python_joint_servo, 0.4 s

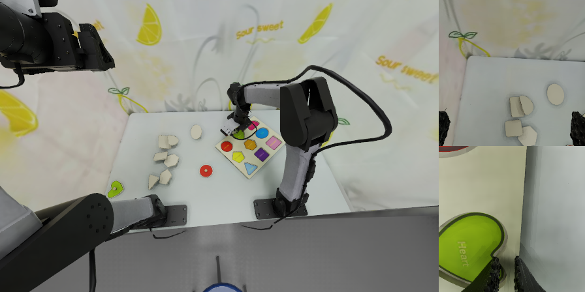R joints 18 118 83 -51 2 -111, 375 -109 19, 7 -2 -100, 77 63 4, 14. L joints 16 79 123 -90 12 9, 271 277 419, 70 0 -71, 3 -100 2, 94. Camera -32 30 586, 49 -6 -87, -7 -100 3
right.servo_j([0.323, 2.066, 1.450, -0.894, 0.031, -1.941])
right.gripper.move(0.014)
left.servo_j([0.282, 1.383, 2.140, -1.564, 0.204, 0.165])
left.gripper.move(0.094)

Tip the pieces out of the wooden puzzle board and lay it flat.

right.servo_j([0.328, 2.063, 1.460, -0.984, 0.001, -1.952])
right.gripper.move(0.030)
